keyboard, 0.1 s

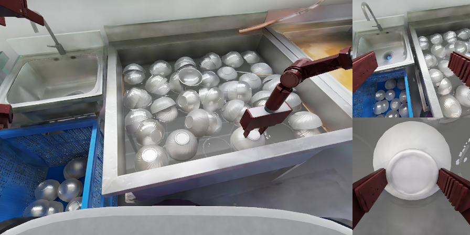R 337 619 384, 0 100 0, 97 0 23, 64. L -400 194 456, 0 68 74, 100 -1 0, 92. Base. Camera 582, 0 80 60, 100 -1 0

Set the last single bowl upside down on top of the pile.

R> w1 x14
